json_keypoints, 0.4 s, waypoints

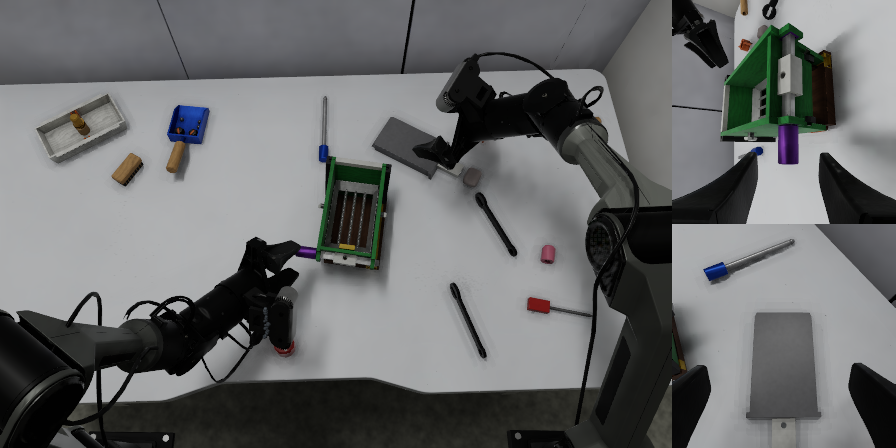R 508 -158 99, 35 61 -71, 86 -51 0, 94. L 280 74 91, 64 -60 -49, -54 10 -83, 44. Camera 9 2 853, 40 0 -92, -1 -100 -1
{"right": {"points": [465.4, -231.5, 184.3, 458.8, -129.5, 99.4, 557.0, -187.4, 98.8]}, "left": {"points": [203.6, 146.4, 149.0, 262.5, 77.5, 64.2, 297.3, 71.3, 117.4]}}

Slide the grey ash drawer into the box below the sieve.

{"right": {"points": [467.6, -233.0, 138.9, 462.5, -130.6, 54.4, 560.3, -189.4, 54.3]}, "left": {"points": [203.6, 146.4, 149.0, 262.5, 77.4, 64.1, 297.3, 71.2, 117.5]}}
